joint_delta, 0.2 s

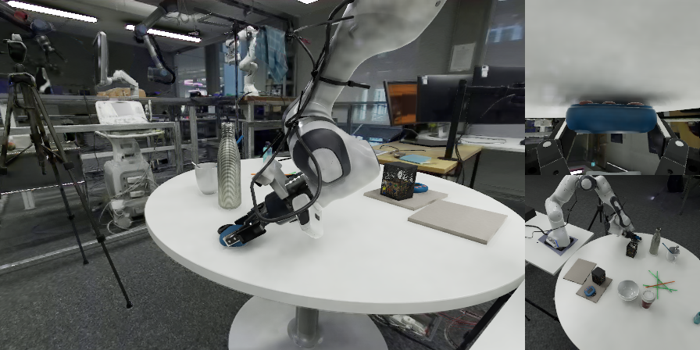R joints 53 42 -17 -114 158 146 26, 557 404 18, 57 60 -56, -73 69 0, 78. Camera 71 625 300, 82 -51 -26, -53 -85 1

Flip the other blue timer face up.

R498471502486478514509460
